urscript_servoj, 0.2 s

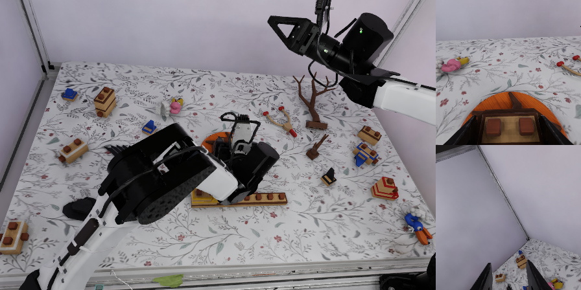R joints 33 116 96 29 -29 34, 479 -26 380, 51 85 14, 78 -38 -50, 39. L joints -57 134 77 24 -52 -24, 401 17 65, 95 -2 -31, -3 -100 -3, 67. Camera -122 206 699, 62 -18 -77, -10 -98 15
servoj([0.5705, 2.0205, 1.6679, 0.4977, -0.5042, 0.6014]) # right
rq_move(152) # right
servoj([-1.0031, 2.3302, 1.3395, 0.4230, -0.9163, -0.4222]) # left
rq_move(74) # left

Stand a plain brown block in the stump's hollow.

rq_move(154) # right
servoj([-1.0289, 2.2983, 1.3150, 0.4300, -0.9488, -0.4479]) # left
rq_move(73) # left
